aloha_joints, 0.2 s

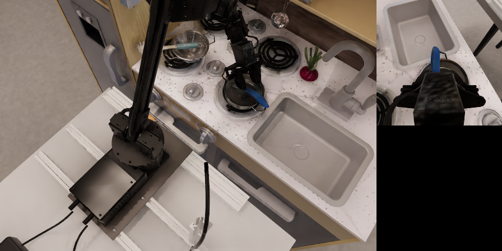R joints 7 28 19 -40 69 140, 288 -65 56, -24 -63 -74, -93 36 0, 31. Camera -101 -211 660, 32 27 -91, 65 -76 0
[0.118, 0.483, 0.338, -0.690, 1.197, 2.443, 0.56]

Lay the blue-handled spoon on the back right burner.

[0.129, 0.509, 0.291, -0.697, 1.235, 2.452, 0.57]
